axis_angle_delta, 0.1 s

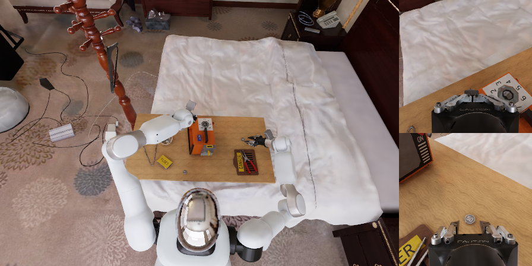R 685 -302 153, 47 53 -70, 75 -66 0, 43. L 711 89 358, 66 -10 -75, -32 -93 -16, 0. Camera -92 1 1411, 54 3 -84, 8 -100 2

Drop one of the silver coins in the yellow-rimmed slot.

right position: 0.8 0.6 -0.8; rotation: -0.82 0.18 -0.54 0.1; gripper: 4.2
left rotation: 0.38 -0.82 -0.43 0.1
